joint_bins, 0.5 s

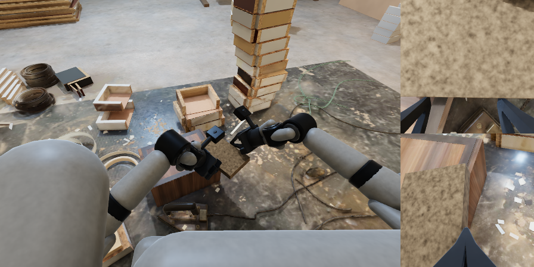R joints -14 38 -30 -111 38 49 -14, 524 -53 210, 38 59 -71, 67 -71 -22, 0. L joints -1 34 -32 -131 11 71 -14, 449 35 195, 36 -41 -84, -74 -67 1, 69. Torso joints 23. Base. Camera 65 61 740, 69 0 -72, 0 -100 -1

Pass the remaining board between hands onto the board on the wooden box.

129 96 121 138 113 137 139 0 131 160 145 125 144 107 119 198 128 128 128 129
